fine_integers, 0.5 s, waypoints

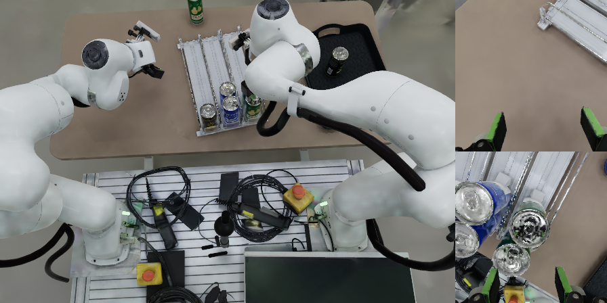R 321 -125 177, 0 0 -100, 59 -81 0, 64. L 475 236 100, 46 -17 -87, -54 -83 -12, 83. Camera -203 -13 1120, 33 0 -94, -5 -100 -1
32052,-12499,17672,-29836,-9798,-21,6372,47517,23569,9992,28783,-8992,7925,8301

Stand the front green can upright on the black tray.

30917,-10334,17598,-29695,-10255,63,6432,47518,23570,9993,28783,-8991,7925,8297
